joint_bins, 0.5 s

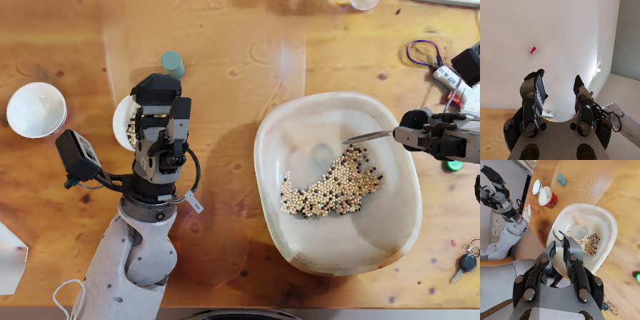R joints -61 -50 83 -91 -2 -14 81, 455 -212 242, 25 79 -56, 50 -60 -62, 14. L joints 84 -92 -75 -84 57 -36 37, 471 96 338, 72 -24 65, -66 -51 55, 51. Camera 279 -4 855, 21 2 -98, 3 -100 -2

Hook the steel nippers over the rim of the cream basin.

134 186 86 96 98 204 119 0 128 129 129 128 127 129 128 109
